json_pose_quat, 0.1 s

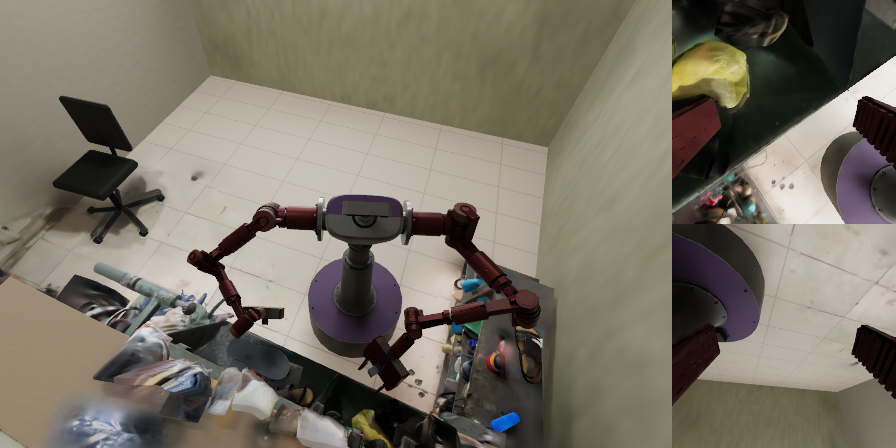R 294 -398 5, -47 1 -88, 0 -100 0, 92. L 598 46 131, 30 -44 -85, -82 -58 1, 92. Base. Camera 964 -55 1516, -62 -4 -79, -6 100 0
{"right": {"position": [0.294, -0.398, 0.005], "rotation": [0.003, -0.970, 0.001, 0.243], "gripper": 0.092}, "left": {"position": [0.598, 0.046, 0.131], "rotation": [0.132, 0.854, -0.441, 0.243], "gripper": 0.092}, "base": [0.000, 0.000, 0.000]}

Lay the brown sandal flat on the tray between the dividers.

{"right": {"position": [0.295, -0.398, 0.005], "rotation": [0.000, -0.970, 0.009, 0.242], "gripper": 0.052}, "left": {"position": [0.603, 0.046, 0.133], "rotation": [0.130, 0.853, -0.440, 0.248], "gripper": 0.052}}
